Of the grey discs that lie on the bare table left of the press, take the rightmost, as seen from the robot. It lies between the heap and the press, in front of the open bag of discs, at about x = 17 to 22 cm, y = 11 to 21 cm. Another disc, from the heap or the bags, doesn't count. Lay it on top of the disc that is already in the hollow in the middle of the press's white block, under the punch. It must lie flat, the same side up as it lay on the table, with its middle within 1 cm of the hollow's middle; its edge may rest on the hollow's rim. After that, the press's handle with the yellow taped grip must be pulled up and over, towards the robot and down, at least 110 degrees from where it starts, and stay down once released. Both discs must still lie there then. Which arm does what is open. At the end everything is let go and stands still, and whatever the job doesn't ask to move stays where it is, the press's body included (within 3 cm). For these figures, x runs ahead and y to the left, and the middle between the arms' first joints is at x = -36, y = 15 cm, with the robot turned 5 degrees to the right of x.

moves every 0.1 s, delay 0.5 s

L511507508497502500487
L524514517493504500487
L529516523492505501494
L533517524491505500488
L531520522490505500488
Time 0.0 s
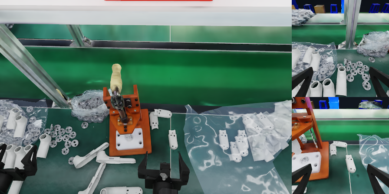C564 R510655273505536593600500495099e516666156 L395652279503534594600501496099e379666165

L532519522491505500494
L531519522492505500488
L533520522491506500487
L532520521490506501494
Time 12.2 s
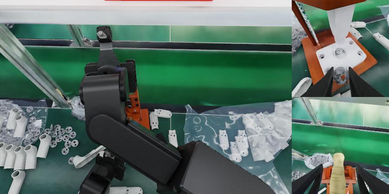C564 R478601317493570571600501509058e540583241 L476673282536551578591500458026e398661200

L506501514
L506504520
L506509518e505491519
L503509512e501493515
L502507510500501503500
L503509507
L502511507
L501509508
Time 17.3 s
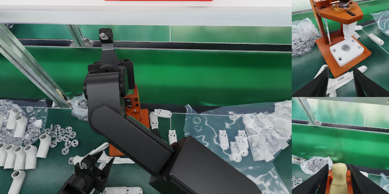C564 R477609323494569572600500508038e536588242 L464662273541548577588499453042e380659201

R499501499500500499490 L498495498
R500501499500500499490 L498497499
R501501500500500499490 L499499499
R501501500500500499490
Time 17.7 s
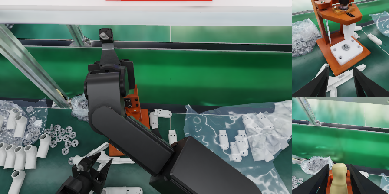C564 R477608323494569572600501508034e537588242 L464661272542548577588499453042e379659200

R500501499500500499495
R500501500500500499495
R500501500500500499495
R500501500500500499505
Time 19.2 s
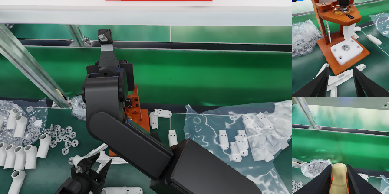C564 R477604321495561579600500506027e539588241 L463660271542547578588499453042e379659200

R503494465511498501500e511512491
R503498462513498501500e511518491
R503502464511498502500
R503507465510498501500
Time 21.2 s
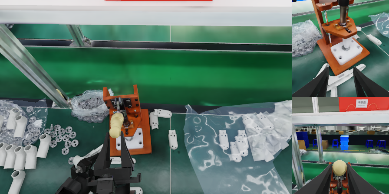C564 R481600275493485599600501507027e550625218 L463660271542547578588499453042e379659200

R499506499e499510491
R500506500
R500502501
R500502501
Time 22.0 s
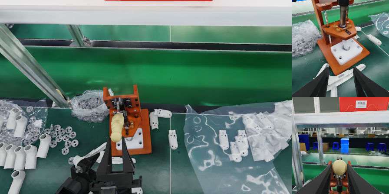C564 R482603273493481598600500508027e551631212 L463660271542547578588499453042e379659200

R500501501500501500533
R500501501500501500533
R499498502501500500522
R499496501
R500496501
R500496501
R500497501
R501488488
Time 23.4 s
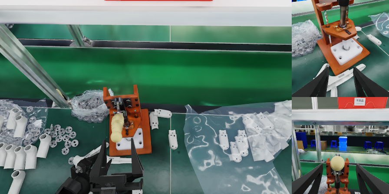C564 R483603270495485599600498504059e550631212 L463660271542547578588499453042e379659200

R501497496
R501497496
R501498496
R501498496
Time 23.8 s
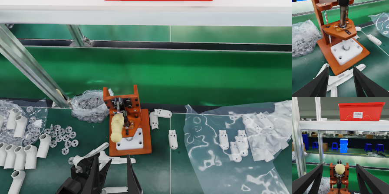C564 R482595262493483598600499506059e549632212 L463660271542547578588499453042e379659200

R501499498
hold
hold
hold
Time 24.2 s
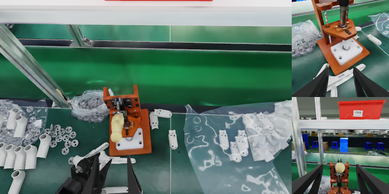C564 R482594262493483598600500507059e549632212 L463660271542547578588499453042e379659200

hold
hold
hold
hold
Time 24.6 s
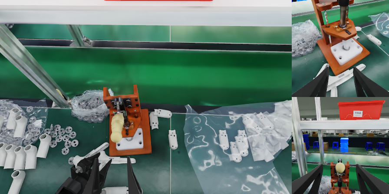C564 R482594261493483598600500507059e549632211 L463660271542547578588499453042e379659200

hold
hold
hold
hold
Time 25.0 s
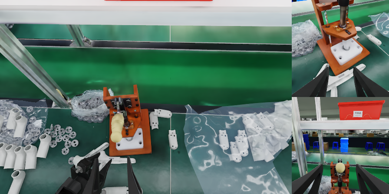C564 R482594261493483598600500507059e549632211 L463660271542547578588499453042e379659200

hold
hold
hold
hold
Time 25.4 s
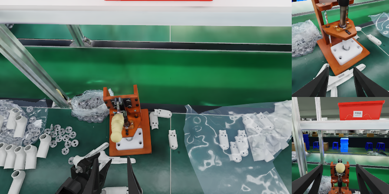C564 R482594261493483598600500507059e549632211 L463660271542547578588499453042e379659200

done
